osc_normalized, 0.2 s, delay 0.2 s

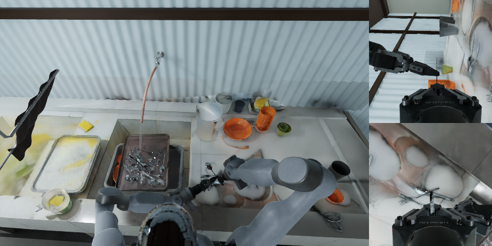R 408 -239 201, 22 14 -97, -50 87 1, 8. L 433 -225 196, 50 -87 0, -2 -1 -100, 1. Camera -76 -44 1296, 65 1 -76, -1 -100 -2

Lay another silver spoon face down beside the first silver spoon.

[-0.006, 0.007, 0.000, 0.000, 0.000, 0.000, 1.00, -0.037, 0.059, -0.001, 0.000, 0.000, 0.000, 0.19]
